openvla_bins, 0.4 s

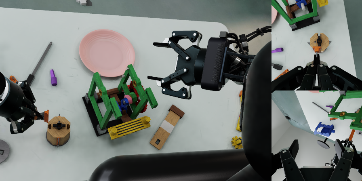R 41 -66 670, -81 -15 57, -18 98 2, 72. L -245 64 740, 25 38 89, 6 91 -40, 2. Camera 857, 27 -45 -85

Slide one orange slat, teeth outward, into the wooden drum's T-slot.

128 128 128 128 128 128 211 128 134 135 126 127 125 0
